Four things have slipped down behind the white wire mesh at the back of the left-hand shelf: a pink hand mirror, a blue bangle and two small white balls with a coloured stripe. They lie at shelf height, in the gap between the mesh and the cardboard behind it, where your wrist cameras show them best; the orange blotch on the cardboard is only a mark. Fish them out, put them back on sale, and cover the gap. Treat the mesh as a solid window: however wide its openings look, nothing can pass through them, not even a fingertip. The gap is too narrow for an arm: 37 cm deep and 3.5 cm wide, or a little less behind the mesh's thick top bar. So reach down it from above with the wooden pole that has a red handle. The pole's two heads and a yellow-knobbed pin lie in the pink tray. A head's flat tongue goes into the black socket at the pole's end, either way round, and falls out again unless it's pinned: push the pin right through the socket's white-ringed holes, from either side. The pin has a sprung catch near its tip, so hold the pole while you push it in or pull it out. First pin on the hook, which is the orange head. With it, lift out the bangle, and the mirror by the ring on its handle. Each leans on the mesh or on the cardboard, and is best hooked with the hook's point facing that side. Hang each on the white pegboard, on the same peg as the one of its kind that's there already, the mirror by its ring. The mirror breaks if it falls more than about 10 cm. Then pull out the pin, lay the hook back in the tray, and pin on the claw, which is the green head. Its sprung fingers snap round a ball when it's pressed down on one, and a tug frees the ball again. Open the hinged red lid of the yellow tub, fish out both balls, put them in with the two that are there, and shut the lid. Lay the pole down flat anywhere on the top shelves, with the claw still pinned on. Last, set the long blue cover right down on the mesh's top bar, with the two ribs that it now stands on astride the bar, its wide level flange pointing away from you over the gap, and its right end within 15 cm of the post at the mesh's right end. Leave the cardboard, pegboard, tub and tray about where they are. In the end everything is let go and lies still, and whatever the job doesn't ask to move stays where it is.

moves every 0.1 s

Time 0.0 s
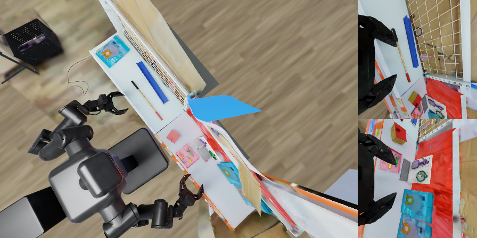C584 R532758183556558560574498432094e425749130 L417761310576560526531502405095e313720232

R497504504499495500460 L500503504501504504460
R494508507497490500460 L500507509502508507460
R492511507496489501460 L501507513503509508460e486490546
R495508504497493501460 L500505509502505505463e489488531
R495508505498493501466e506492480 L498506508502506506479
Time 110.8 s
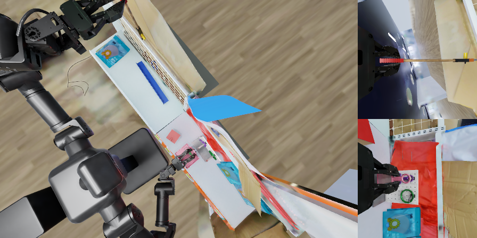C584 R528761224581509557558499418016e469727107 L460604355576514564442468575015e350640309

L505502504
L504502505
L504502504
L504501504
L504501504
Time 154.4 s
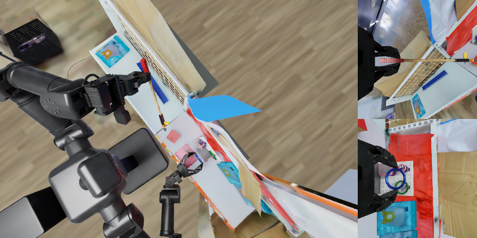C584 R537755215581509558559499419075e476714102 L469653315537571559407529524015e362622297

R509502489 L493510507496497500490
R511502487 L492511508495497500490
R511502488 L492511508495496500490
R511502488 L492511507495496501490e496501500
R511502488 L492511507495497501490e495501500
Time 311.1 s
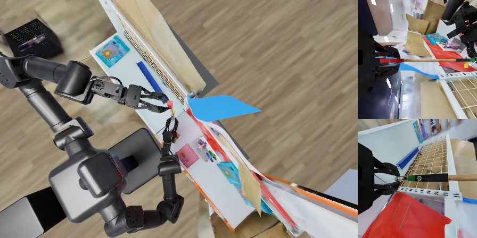C584 R492759280518543589598500480021e481737140 L494651279594530481521499598015e352643311

L494488506
L493486508
L493486508
L493486509
L493486509
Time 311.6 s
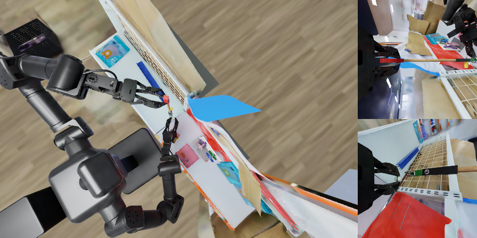C584 R492759280518543589598500480021e481737140 L490647283593530480521499598015e350644311

L495489506
R499497494498501501490 L496489503500498498490
R497494489496502501490 L496488502500496498490
R497490489497501501490 L495487501501496498490
R497490489497501501490 L495487501501495498490
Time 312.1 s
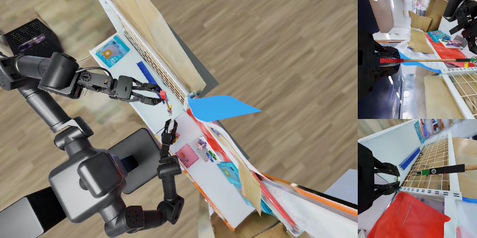C584 R491758276519548586598500478021e482737140 L488642285595528486515499599015e348644311

R498492488497502501490e497503501 L495487501501495498490
R497491489497501501490e496503502 L495486501501495498490
R495492490497501501490 L496488501501495498490
R497492490497502501490 L496488500501495498490
R495494489497501501490 L495486501501495498490
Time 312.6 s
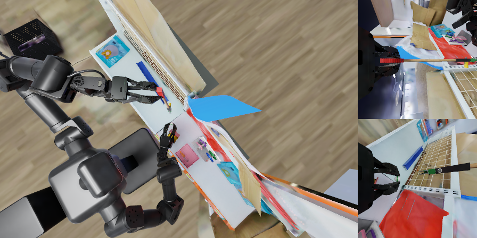C584 R489756270521554582597500475021e481738141 L487638287596526495506498600015e347643309

R496494488497501501490 L495484501501494498490
R496495488496502502490 L495485501501494498490
R496494488496502502490 L495485501502494498490
R496494490497501501490 L495487501501495498490
R497499491498501500490 L495486500501495498490
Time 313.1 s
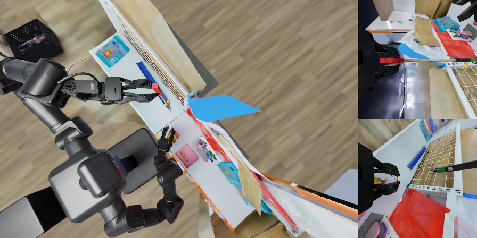C584 R487754263521560577596501473021e481738142 L484632288597524506495497600015e345640307

R497503490497501501490 L495485501501494498490
R495507488496501502490 L495484501502494497490
R498507489496502501490 L495484502501493497490
R497508488496501501490 L495485501501493498490
R497506491e504495493 L496487500502496498490
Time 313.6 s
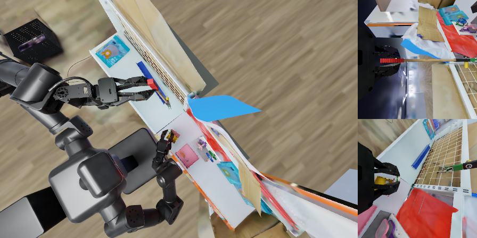C584 R485757257522566572596501470021e480738141 L482625290596520519482496598015e344637304

R498507492498501501490e504495492 L496488500501496498490
R497511491497501501490 L496488502500495498490
R497512492497501501490 L496487500501495498490
R496513491497501501490 L496486501501494498490
R496512491497501501490 L496486501501495498490
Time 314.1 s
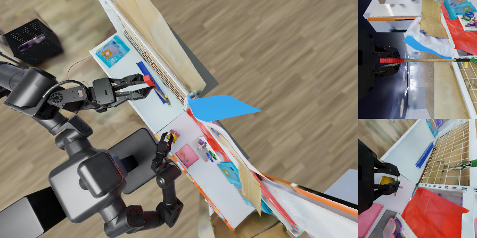C584 R484762254522569569595501469021e480738137 L480621291595518527473497596015e344634301

R496512491497501501490 L496486501501495498490
R496511493 L496488501501495498490
R496511493498500501490 L496488500501495498490
R496512492497501501490 L496488500501495498490
R496512491497501501490 L496486500501495498490
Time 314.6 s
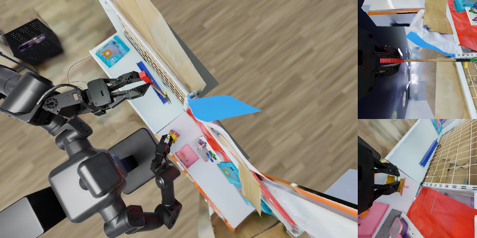C584 R483767250523572566594500467021e478738135 L479616293592516536464497593015e344631298

R495513491497501502490 L496486501501495498490
R497513491497501501490 L495486501501495498490
R497513491497501501490 L495487501501494498490
R497511492497501501490 L496488500501495498490
R503510496 L498488501501496498490e504495496
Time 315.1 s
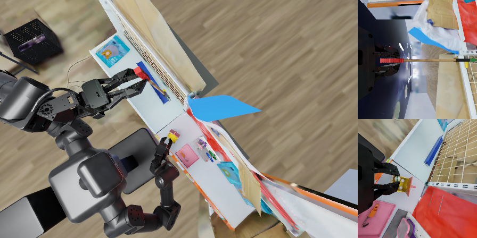C584 R482774245523576561594500465021e476739132 L476611294588513546454497589015e344627293

R508510500 L498486503501495498490e505494496
R511510501499500501490 L499487503501494498490
R511509501 L499488502501494499490
R513508501499501500490 L499489503500495499490
R510506500 L499490502500496499490
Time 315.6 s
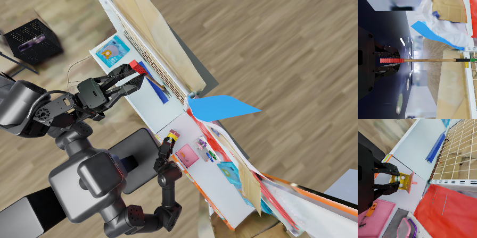C584 R487779245522577560594500465021e477738132 L476605296583511554446498584015e346623290

R505502501 L503492505500497499490
L507492508501497499490
L508492510500496499490
L508493511500496500490
L506494509500497500490
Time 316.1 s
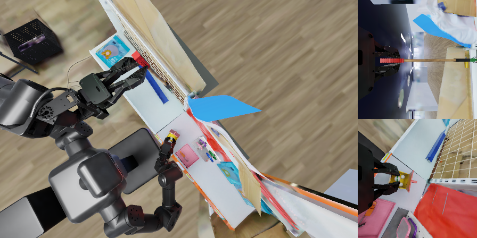C584 R488779245522577560594500465021e477738132 L478602300580510559441498581015e350620288

L508496509
L510498510499499501490
L511499511
L511499511
L511499511
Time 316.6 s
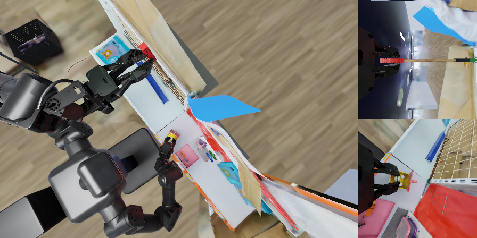C584 R488779245522577560594500465021e477738132 L483600305579511560440498580015e354618287

L511499510500499501490
L511499510
L507499507
L506500506499499501490
L508499506
